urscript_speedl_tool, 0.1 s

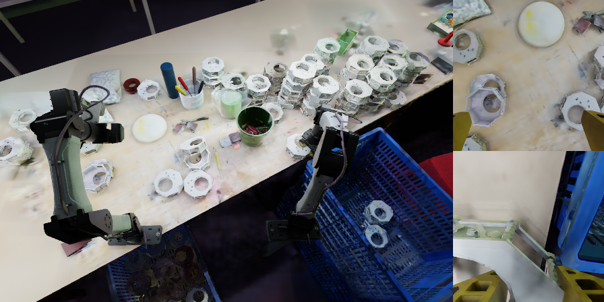R 380 935 541, -1 100 -2, 59 -1 -80, 38. L -407 663 440, -5 87 49, 100 2 5, 94. Camera 979, 1 87 50, 100 -1 0

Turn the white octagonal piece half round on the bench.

speedl(in_tool([-0.025, 0.013, -0.001, -0.02, 0.05, 0.75]), a=5) # right
rq_move(164) # right
speedl(in_tool([0.000, 0.000, 0.000, 0.00, 0.00, 0.00]), a=5) # left
rq_move(0) # left
